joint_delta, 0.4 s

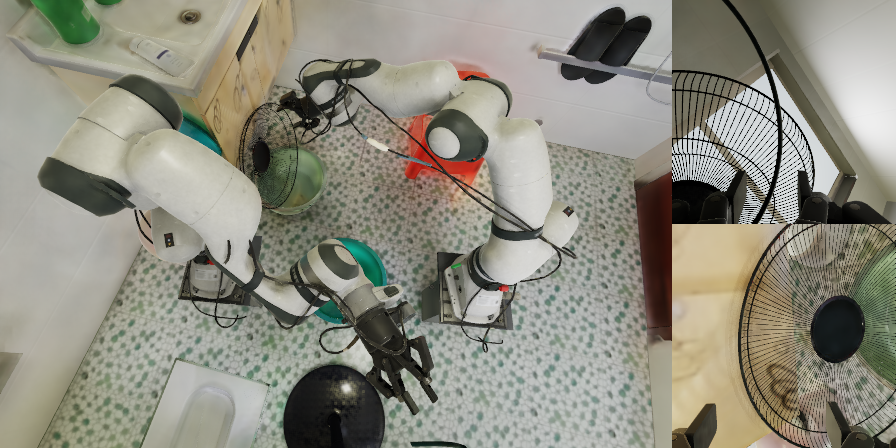R joints 42 42 13 -92 76 161 -8, 471 251 561, 7 76 -65, -18 -63 -76, 79. L joints -72 -3 -39 -138 -142 117 5, -351 -148 848, -80 -58 15, 56 -63 54, 40. Camera -294 21 1514, 37 2 -93, 9 -100 2

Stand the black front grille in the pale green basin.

R499502503503504500496501
